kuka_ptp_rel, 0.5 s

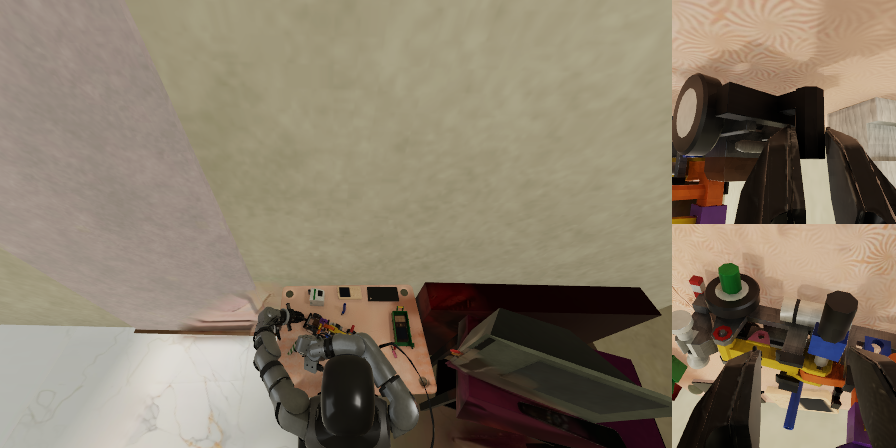R joints -113 13 105 25 6 27 80, 237 70 92, 28 -36 -89, 34 90 -26, 41. L joints -71 49 -118 65 91 25 64, 354 177 40, 27 -66 -70, 92 38 -1, 13. Camera -55 50 1145, 64 0 -77, 2 -100 2

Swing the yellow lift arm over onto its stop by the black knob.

R: PTP_REL {A1 -1.50, A2 8.28, A3 3.85, A4 12.40, A5 4.83, A6 -4.06, A7 -0.17}
R: GRIP(40.1)
L: GRIP(0.0)
